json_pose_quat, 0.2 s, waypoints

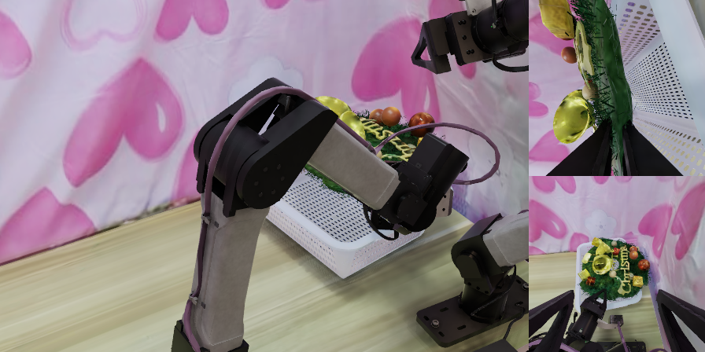R 154 -219 390, 80 0 -60, 0 -100 0, 90. L 203 -170 148, 85 -33 -42, -35 23 -91, 8. Camera -502 380 752, 75 -36 -56, -44 -90 0
{"right": {"position": [0.154, -0.219, 0.390], "rotation": [0.002, -0.895, 0.000, -0.446], "gripper": 0.090}, "left": {"position": [0.203, -0.170, 0.148], "rotation": [0.325, -0.443, 0.715, -0.432], "gripper": 0.008}}

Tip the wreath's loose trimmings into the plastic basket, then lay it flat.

{"right": {"position": [0.154, -0.220, 0.390], "rotation": [0.002, -0.895, 0.001, -0.446]}, "left": {"position": [0.213, -0.183, 0.186], "rotation": [0.312, -0.465, 0.668, -0.490], "gripper": 0.000}}
